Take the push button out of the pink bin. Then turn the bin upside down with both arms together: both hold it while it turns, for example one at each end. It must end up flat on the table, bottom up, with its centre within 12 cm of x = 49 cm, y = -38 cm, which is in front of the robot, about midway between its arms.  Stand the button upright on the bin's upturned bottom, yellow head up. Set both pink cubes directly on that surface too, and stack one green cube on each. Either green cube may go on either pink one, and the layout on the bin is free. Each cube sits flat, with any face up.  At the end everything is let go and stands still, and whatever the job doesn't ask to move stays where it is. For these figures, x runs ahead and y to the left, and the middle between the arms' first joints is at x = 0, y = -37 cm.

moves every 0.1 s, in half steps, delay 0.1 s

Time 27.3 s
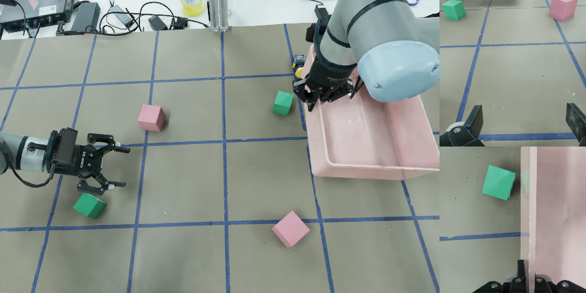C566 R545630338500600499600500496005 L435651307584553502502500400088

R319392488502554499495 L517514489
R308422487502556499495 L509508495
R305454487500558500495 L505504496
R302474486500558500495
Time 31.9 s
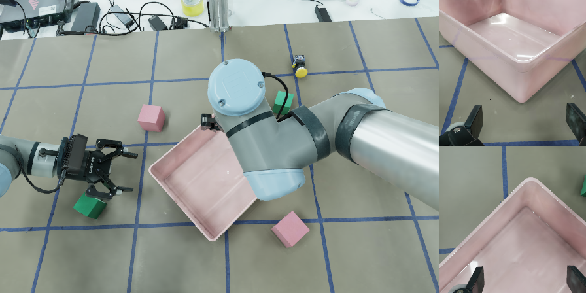C566 R501643331498594533600501503088 L438654305585553501501500400088

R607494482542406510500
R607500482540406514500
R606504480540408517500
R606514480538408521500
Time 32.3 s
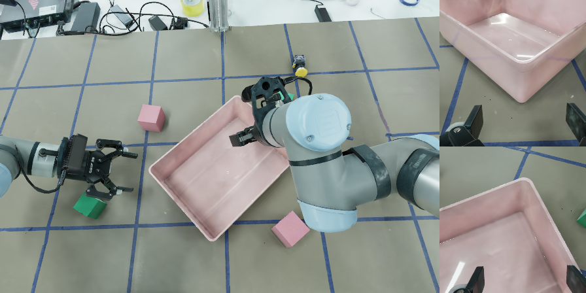C566 R514643329478587543591502542088 L438654305585553501501500400088

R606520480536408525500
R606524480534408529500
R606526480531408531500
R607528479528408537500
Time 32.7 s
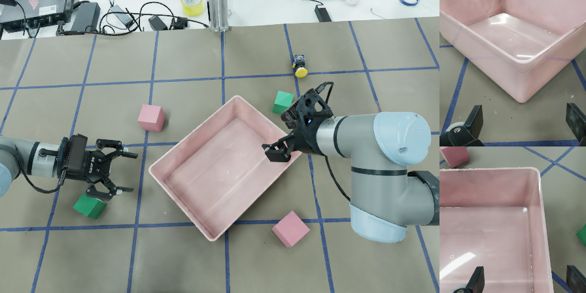C566 R526647326453578541567502574088 L438654305585553501501500400088

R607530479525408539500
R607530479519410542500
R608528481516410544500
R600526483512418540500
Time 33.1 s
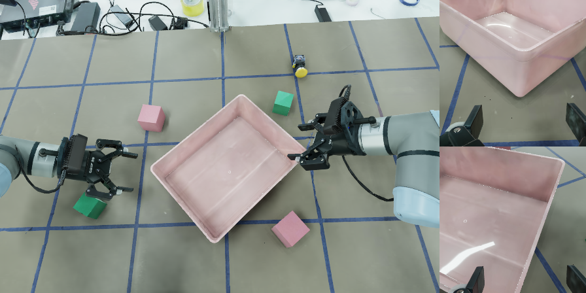C566 R538651324431568526536502593088 L438654305585553501501500400088

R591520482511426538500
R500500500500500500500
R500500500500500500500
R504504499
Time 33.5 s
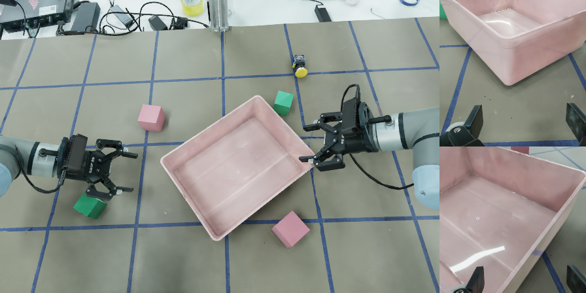C566 R541652323425563518525502597088 L438654305585553501501500400088

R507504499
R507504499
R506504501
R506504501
